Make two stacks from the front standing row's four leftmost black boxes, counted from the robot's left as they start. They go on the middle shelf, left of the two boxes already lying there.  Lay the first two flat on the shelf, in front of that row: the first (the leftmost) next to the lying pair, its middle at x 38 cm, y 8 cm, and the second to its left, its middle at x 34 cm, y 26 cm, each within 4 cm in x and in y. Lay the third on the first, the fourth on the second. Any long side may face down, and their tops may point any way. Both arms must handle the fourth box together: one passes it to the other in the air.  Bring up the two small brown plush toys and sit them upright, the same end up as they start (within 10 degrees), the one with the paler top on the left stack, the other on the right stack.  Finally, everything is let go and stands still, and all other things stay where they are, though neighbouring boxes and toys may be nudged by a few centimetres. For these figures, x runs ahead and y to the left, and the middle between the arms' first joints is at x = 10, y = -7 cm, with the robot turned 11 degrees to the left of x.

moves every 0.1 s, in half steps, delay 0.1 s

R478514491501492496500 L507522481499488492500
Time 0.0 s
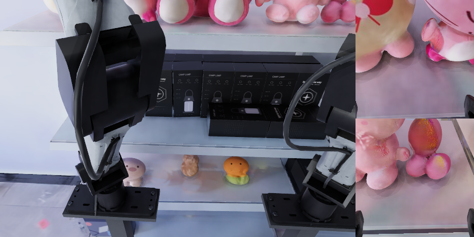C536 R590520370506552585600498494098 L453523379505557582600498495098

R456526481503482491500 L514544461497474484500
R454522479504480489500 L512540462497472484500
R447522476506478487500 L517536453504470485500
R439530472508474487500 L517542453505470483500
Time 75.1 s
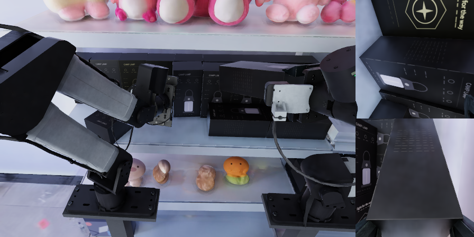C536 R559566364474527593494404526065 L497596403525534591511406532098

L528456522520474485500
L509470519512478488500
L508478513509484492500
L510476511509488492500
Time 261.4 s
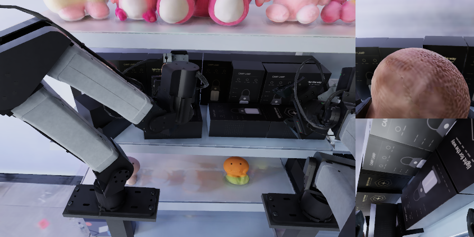C536 R571592382468539586545586477097 L494578398488508599599502512068

L503504508
L505504507
L505504507
L505504507
L505504507
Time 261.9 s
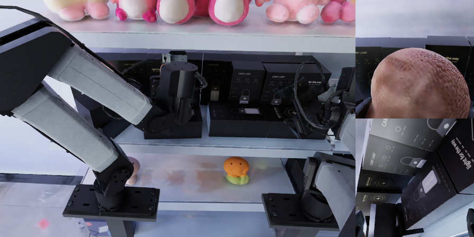C536 R571592382468539586545586477097 L494578398488507599599502512068

L507504507
L507506505
L505504503
hold
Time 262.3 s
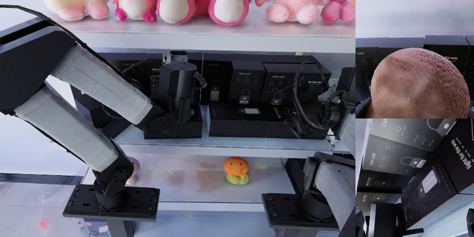C536 R571592382468539586545586477097 L494579399490508599599504510067

hold
hold
hold
L500510502498500500490
L503520504496500503490
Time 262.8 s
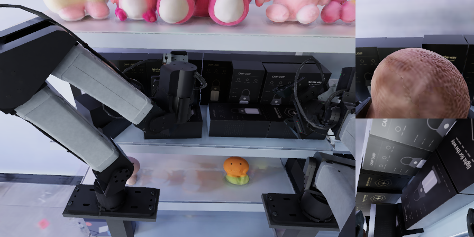C536 R571592382468539586545586477097 L495579399490508599599504510067

L501524506
L501522506
L499520506
L499520506
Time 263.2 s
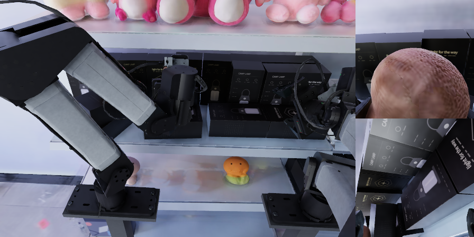C536 R571592382468539586545586477097 L495582401490508599599504510067

L498518502498500502532
L500514498496500503532
L494510499496496503523
L488506500500494500500
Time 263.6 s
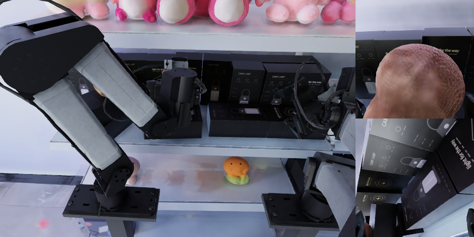C536 R571592382468539586545586477097 L495584401489509599599505510098

L489494471501492496500
L493488442503492493500
L493482444505492491500
L490478451506490489500
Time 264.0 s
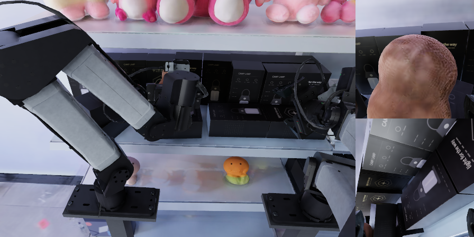C536 R571592382468539586545586477097 L495583395490509599599505509098

L490486449503490493500
L498472452506492487500
L503456457511492478500
L505456467509492480500
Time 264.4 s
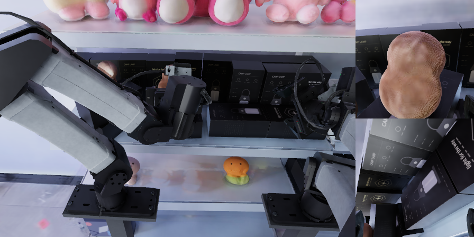C536 R571592382468539586545586477097 L496583388491509599599507509098

L507458470508492485500
L507470468506500485500
L505478467506508485500
L503482469506510485500
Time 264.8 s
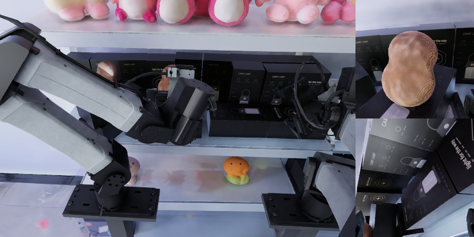C536 R571592382468539586545586477097 L498581383494509599600506506098

L500492474505510491500
L498502476502508500500
L498500478502508502500
L498496478502508498500
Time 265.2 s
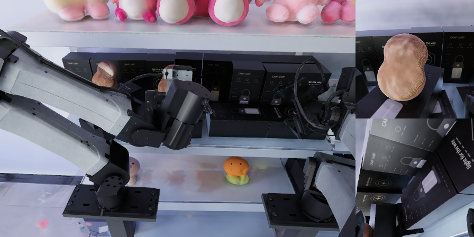C536 R571592382468539586545586477097 L499580379501508600600503498098

L498496478502508498500
L498496478502508498500
L497496484503504495500
L494496491
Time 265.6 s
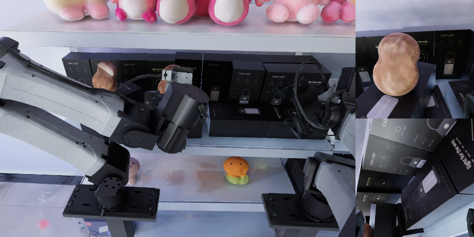C536 R571592382468539586545586477097 L500579376508509599600503492098

L493498495
L493498495
L493498495
L493498495
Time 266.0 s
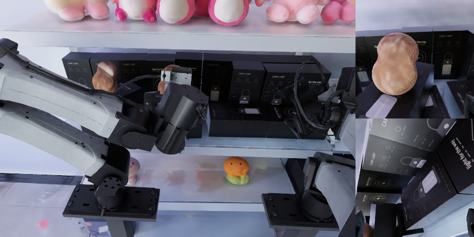C536 R571592382468539586545586477097 L500580376508508599600502492098

L493498497
L496498499
hold
hold
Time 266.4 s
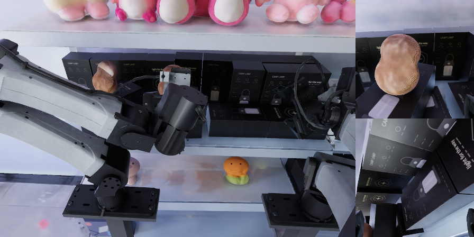C536 R571592382468539586545586477097 L499579376507507600600502493098

hold
hold
hold
hold
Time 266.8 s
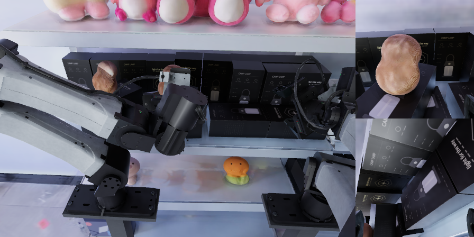C536 R571592382468539586545586477097 L499579376507507600600502493098

hold
hold
hold
hold
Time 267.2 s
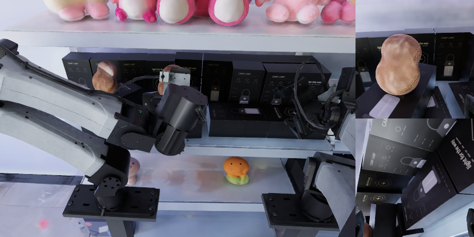C536 R571592382468539586545586477097 L499579376507507600600502493098

hold
hold
hold
hold
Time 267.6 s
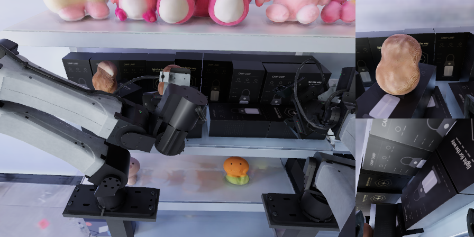C536 R571592382468539586545586477097 L499579376507507600600502493098

done
